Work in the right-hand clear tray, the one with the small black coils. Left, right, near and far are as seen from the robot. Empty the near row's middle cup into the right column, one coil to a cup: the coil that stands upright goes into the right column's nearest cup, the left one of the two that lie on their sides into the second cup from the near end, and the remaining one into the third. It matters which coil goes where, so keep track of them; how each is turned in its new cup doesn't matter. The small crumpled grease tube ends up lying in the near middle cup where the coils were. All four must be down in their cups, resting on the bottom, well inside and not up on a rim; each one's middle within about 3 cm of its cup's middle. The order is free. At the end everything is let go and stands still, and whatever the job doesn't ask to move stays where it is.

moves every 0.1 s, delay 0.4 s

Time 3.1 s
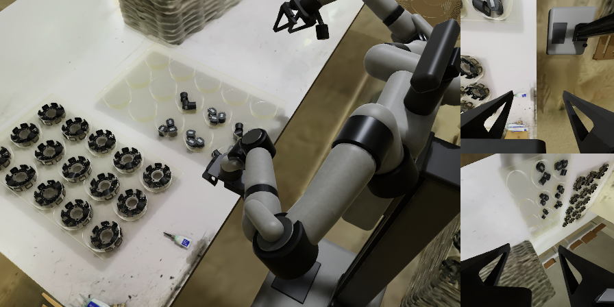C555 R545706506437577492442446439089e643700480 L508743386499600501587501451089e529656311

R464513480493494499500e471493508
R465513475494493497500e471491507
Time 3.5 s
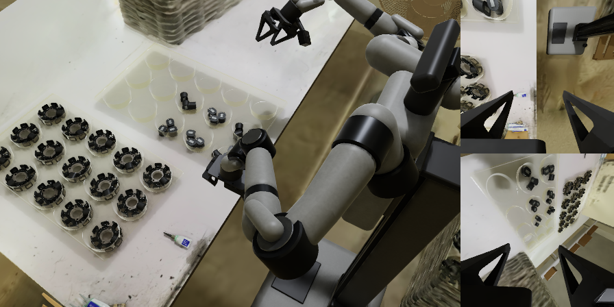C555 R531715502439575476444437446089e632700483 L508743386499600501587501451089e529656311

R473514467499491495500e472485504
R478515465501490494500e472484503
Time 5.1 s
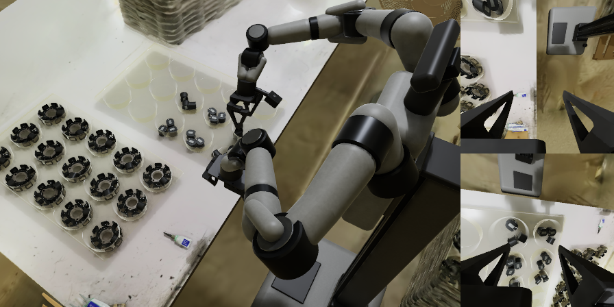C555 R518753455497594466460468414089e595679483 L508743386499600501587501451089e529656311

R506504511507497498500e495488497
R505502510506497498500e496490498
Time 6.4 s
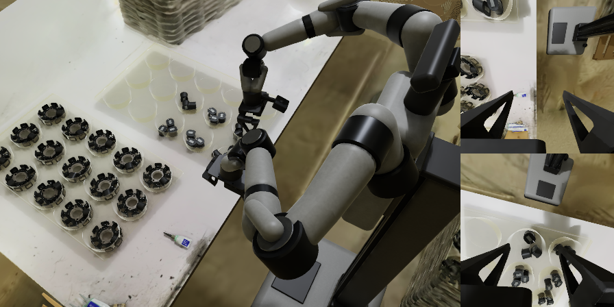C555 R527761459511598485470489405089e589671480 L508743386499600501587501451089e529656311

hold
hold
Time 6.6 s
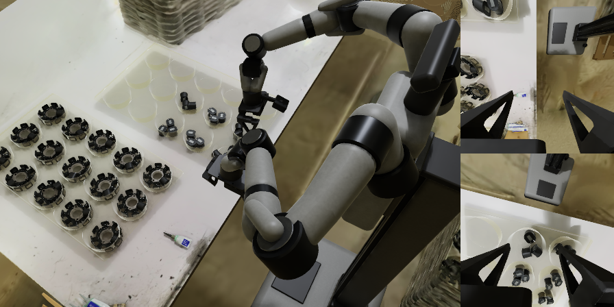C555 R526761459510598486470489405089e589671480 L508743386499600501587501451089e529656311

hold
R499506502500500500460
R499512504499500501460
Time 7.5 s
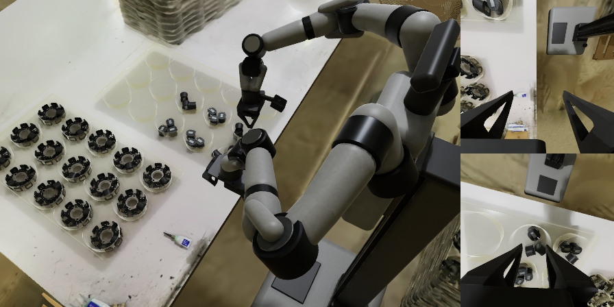C555 R525763462507599486469489405043e589673480 L508743386499600501587501451089e529656311

R503513497
R502509496
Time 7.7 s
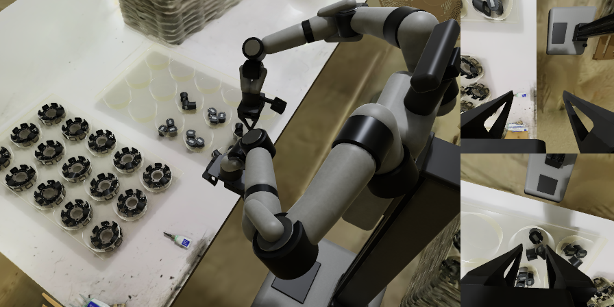C555 R525767463507599485470488405042e589677480 L508743386499600501587501451089e529656311

R502508496
R502508497
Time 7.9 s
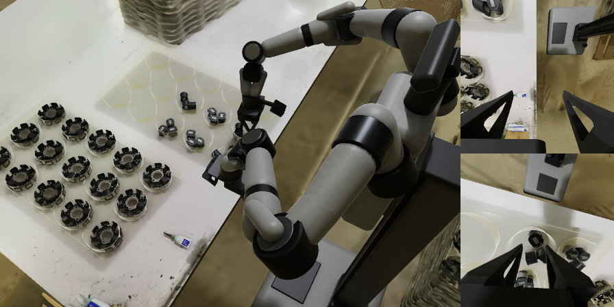C555 R525770463506599484470487405042e589679480 L508743386499600501587501451089e529656311

R503509498
R504509497
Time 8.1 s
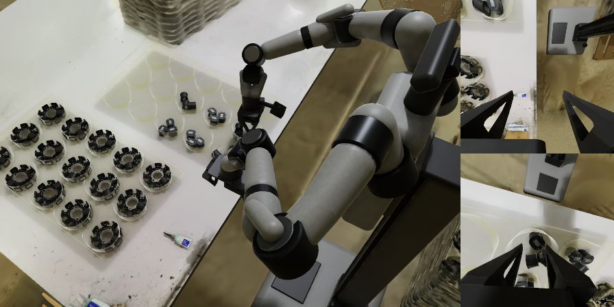C555 R525772463506599484470487405042e589680479 L508743386499600501587501451089e529656311

R503509497
R502507497
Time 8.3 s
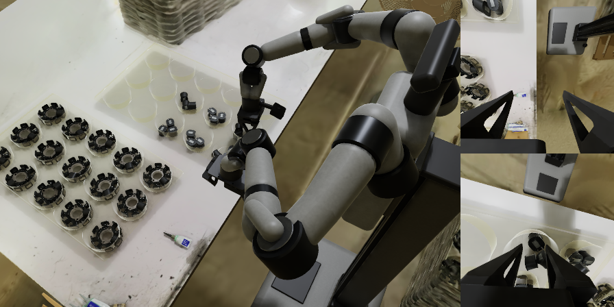C555 R525773463506599484470487405042e589681479 L508743386499600501587501451089e529656311

R502505496
R503503497
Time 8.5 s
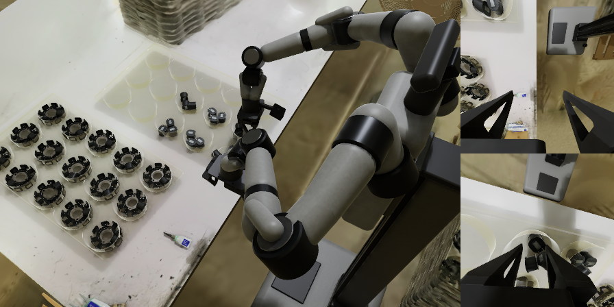C555 R525775463506599484470487405042e588682479 L508743386499600501587501451089e529656311

R503503497
R503503497
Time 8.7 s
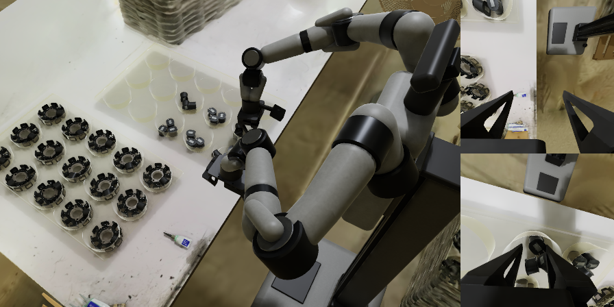C555 R525776463506599484470487405042e588683479 L508743386499600501587501451089e529656311

R503502497
R502502498
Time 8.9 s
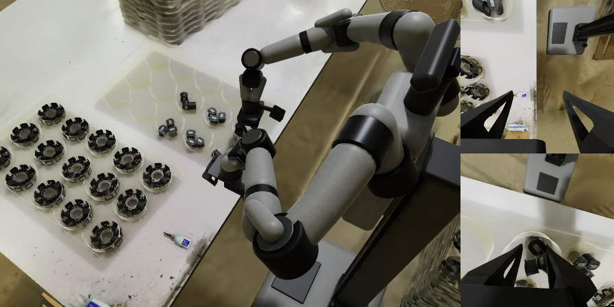C555 R525776463507599484470487405042e588683479 L508743386499600501587501451089e529656311

R501501499
hold
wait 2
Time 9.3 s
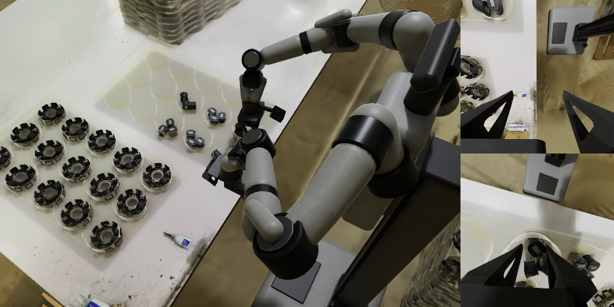C555 R525776463507598484470486405042e588684478 L508743386499600501587501451089e529656311

R500500500500500500460
R500500500500500500460
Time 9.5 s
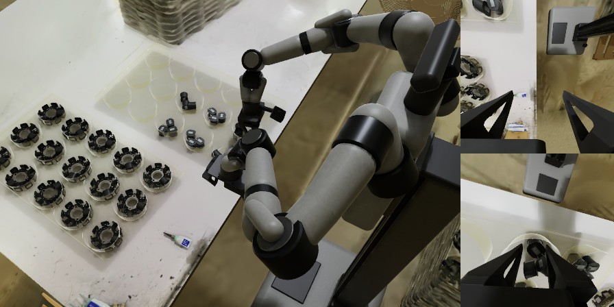C555 R525777462507598483471486405042e588684478 L508743386499600501587501451089e529656311

R500500500500500500472
R501500500500500500473
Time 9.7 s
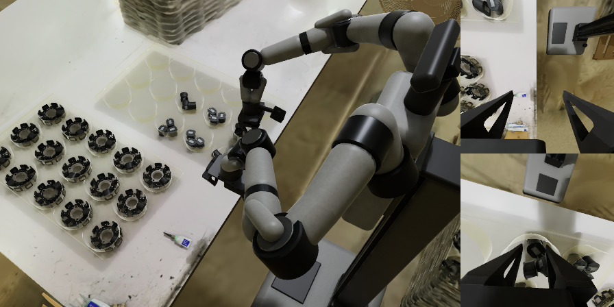C555 R525777462507598483471486405042e588684478 L508743386499600501587501451089e529656311

R500500500500500500473
R500500500500500500473
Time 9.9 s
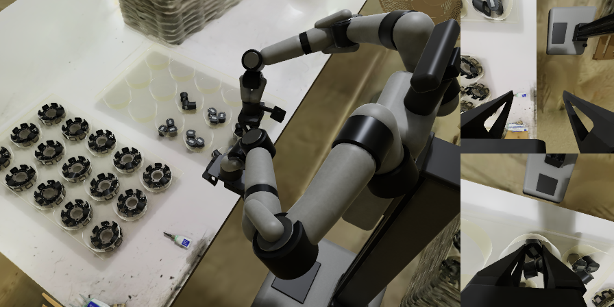C555 R525777462507598483471486405028e588684478 L508743386499600501587501451089e529656311

R500491500
R500481500
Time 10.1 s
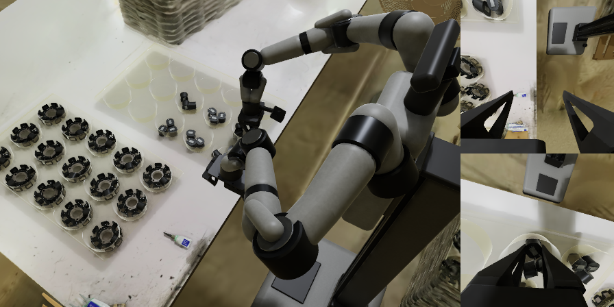C555 R525777462507598483471486405028e588684478 L508743386499600501587501451089e529656311

R500462505502504500490
R501449513504509501490
R503456531507517502490
R509470544509522501490
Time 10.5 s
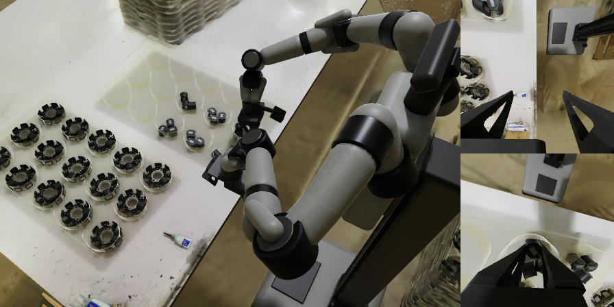C555 R526775461507598482470485406028e588683479 L508743386499600501587501451089e529656311

R516488548509524500490
R518497546508524500490
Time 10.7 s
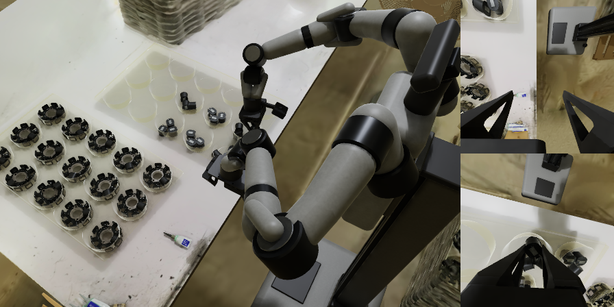C555 R527768461508598482468485407028e590677480 L508743386499600501587501451089e529656311

R516503543507523500490
R515505543507523500490
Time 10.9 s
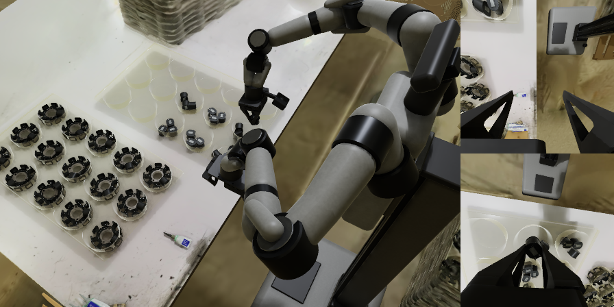C555 R527760466504599485457488411028e595670483 L508743386499600501587501451089e529656311

R513521535507520500490
R511535525505517499490
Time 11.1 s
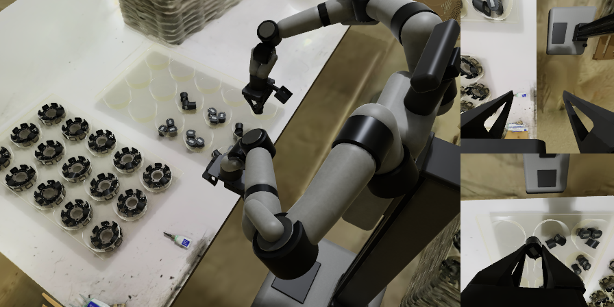C555 R530759475503599490442493419028e600666485 L508743386499600501587501451089e529656311

R508538509502509498490
R504531500
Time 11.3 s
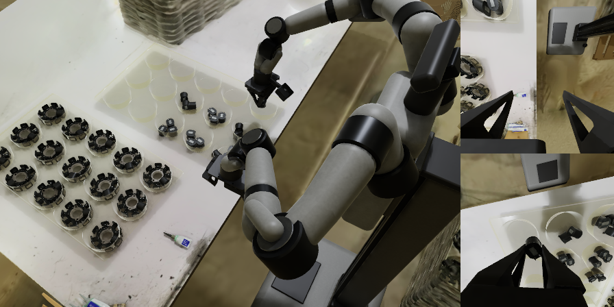C555 R532759481501600493433495426028e604664485 L508743386499600501587501451089e529656311

R498519498
R497513500
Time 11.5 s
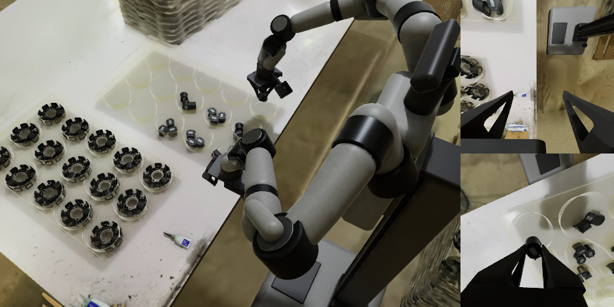C555 R535763491500600499421499439028e606665486 L508743386499600501587501451089e529656311

R499509501
R498506501
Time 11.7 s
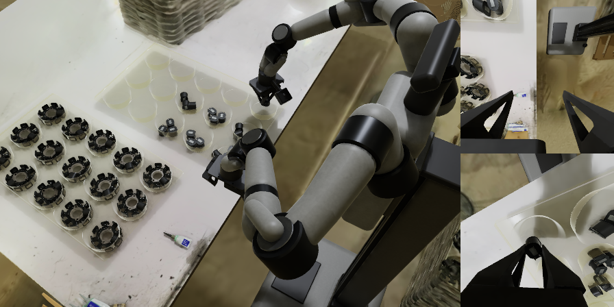C555 R537771492502600500418501443028e606669486 L508743386499600501587501451089e529656311

R496502501500501501523
R496501502500501501523
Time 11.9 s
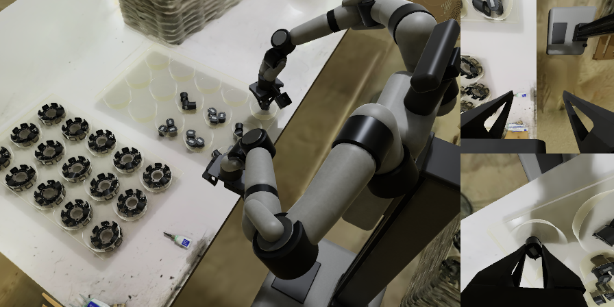C555 R537774491502600499419501442028e605671486 L508743386499600501587501451089e529656311

R498501501500500501521
R499500500501500501505
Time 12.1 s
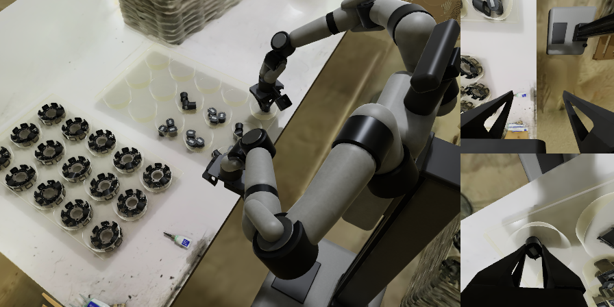C555 R538776491502600499419502442028e604672486 L508743386499600501587501451089e529656311

hold
R498499502
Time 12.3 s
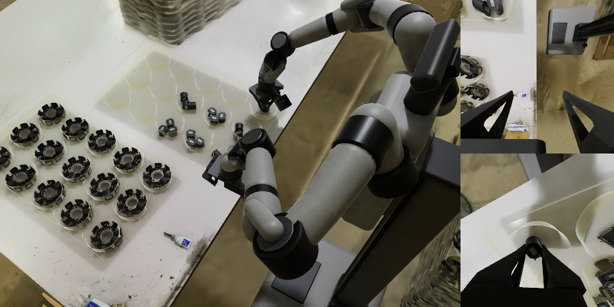C555 R537776492502600499418501442037e604672485 L508743386499600501587501451089e529656311

hold
hold
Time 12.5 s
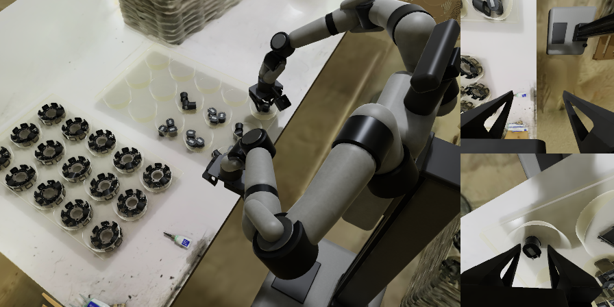C555 R537777492502600499418501442049e604673485 L508743386499600501587501451089e529656311

hold
hold
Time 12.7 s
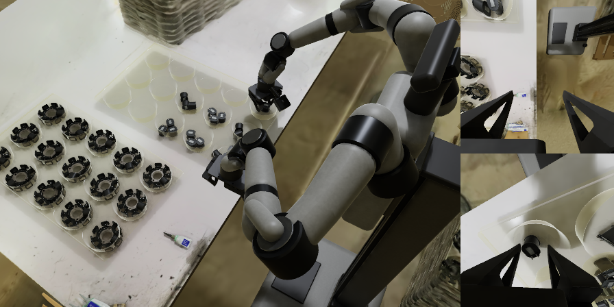C555 R536776492501600500418501443049e604673485 L508743386499600501587501451089e529656311

hold
R500490500
R500480500
R497462499500505503500
R496450499500509506500
R490458491500514509488
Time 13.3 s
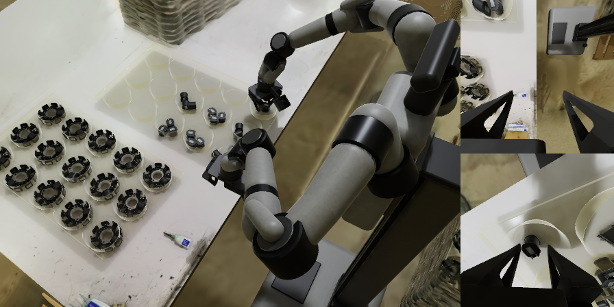C555 R536776492501600500418501442049e604672485 L508743386499600501587501451089e529656311

R484472486500518511488
R482491477498520512493
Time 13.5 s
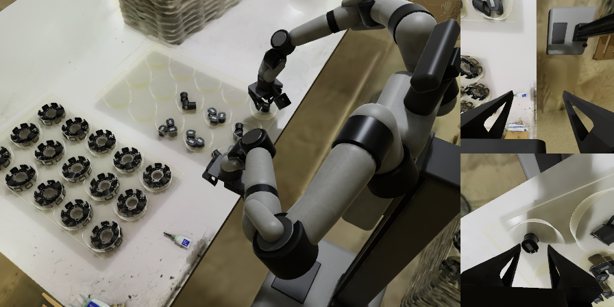C555 R536772491500600499418500443049e606669486 L508743386499600501587501451089e529656311

R481500472497519512500
R480503473498519512500
